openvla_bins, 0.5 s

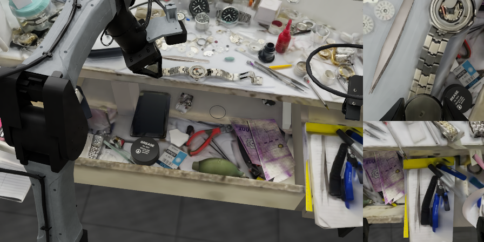R 326 -17 599, 4 14 99, 99 14 -6, 98. L -57 -118 778, 39 43 82, 30 78 -55, 35. Camera 779, 1 -57 -82

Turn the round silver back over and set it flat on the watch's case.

128 128 128 128 128 128 255 128 128 127 128 128 128 77
